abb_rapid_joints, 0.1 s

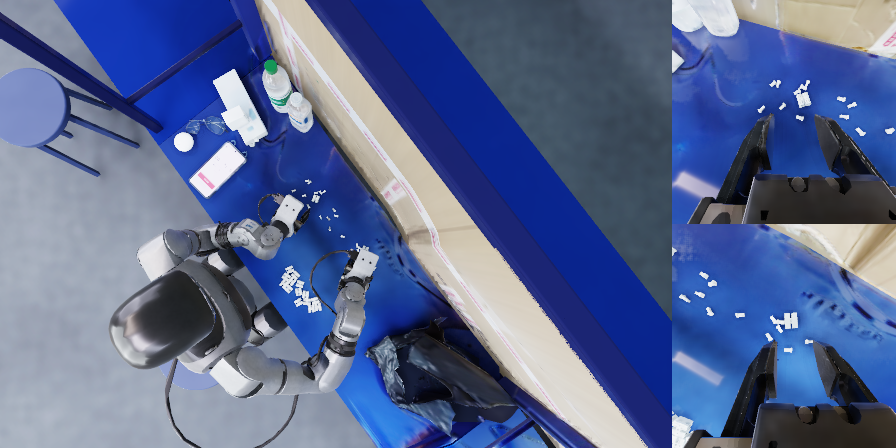R joints -42 -45 24 -7 67 71 -14, 320 -128 39, 45 27 -85, 51 -86 0, 38. L joints -16 9 -23 -29 -62 47 91, 275 92 47, 68 26 -69, 36 -93 1, 44. Camera 294 -46 1003, 3 4 -100, 81 -59 0
T_ROB_R: MoveAbsJ [-42.0,-44.6,23.9,-6.6,67.3,71.3,-13.7], vmax, fine, tool0;
T_ROB_R: g_MoveTo 37.9;
T_ROB_L: MoveAbsJ [-16.3,8.8,-23.3,-28.8,-62.4,46.7,90.7], vmax, fine, tool0;
T_ROB_L: g_MoveTo 43.6;

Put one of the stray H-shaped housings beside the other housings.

T_ROB_R: MoveAbsJ [-43.2,-44.7,24.0,-6.5,68.0,70.6,-13.4], vmax, fine, tool0;
T_ROB_R: g_MoveTo 36.7;
T_ROB_L: MoveAbsJ [-17.9,5.6,-22.9,-26.6,-59.6,47.8,90.6], vmax, fine, tool0;
T_ROB_L: g_MoveTo 42.6;
